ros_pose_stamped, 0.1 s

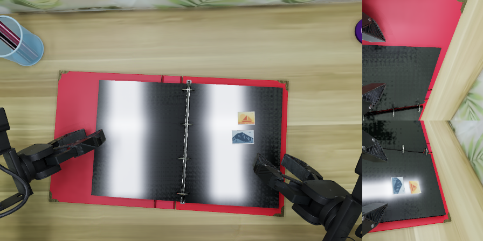R 263 -168 108, 47 42 -78, -5 -87 -49, 70. L 315 224 47, 40 -58 -71, -4 -79 62, 71. Camera 308 -8 720, 6 4 -100, 0 -100 -4
right_pose: {position: {x: 0.2629, y: -0.1683, z: 0.1084}, orientation: {x: -0.940, y: 0.083, z: -0.227, w: 0.243}}
right_gripper: {position: 0.0703}
left_pose: {position: {x: 0.3149, y: 0.2238, z: 0.0471}, orientation: {x: 0.924, y: 0.049, z: 0.201, w: 0.323}}
left_gripper: {position: 0.0706}

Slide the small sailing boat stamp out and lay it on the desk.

right_pose: {position: {x: 0.2591, y: -0.1724, z: 0.0896}, orientation: {x: -0.942, y: 0.083, z: -0.223, w: 0.238}}
right_gripper: {position: 0.0698}
left_pose: {position: {x: 0.3120, y: 0.2252, z: 0.0517}, orientation: {x: 0.933, y: 0.040, z: 0.209, w: 0.291}}
left_gripper: {position: 0.0703}
